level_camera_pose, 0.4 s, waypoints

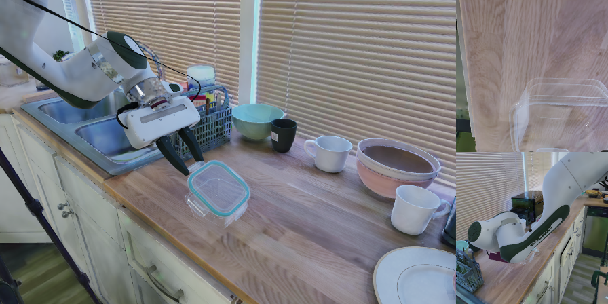R -83 346 586, 55 73 -41, 56 5 83, 50. Camera 465, 0 47 88, 100 -1 0
R479587397555573459556505583050

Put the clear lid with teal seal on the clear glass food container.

R477598401560565453557506582048
